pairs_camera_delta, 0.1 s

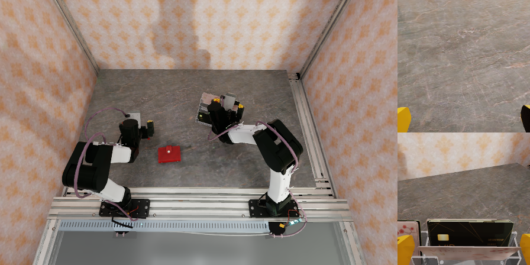R 140 -133 1009, 32 -65 69, 94 27 -18, 93. L -284 -44 1026, -8 -53 84, 100 -5 6, 93. Camera 938, 0 -49 -87

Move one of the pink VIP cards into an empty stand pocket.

R: position x=+2 y=+2 z=+3 rotation rx=+0.5 ry=-0.5 rz=+0.0 grip=+1 | L: position x=+0 y=+0 z=+0 rotation rx=+0.1 ry=+0.0 rz=+0.0
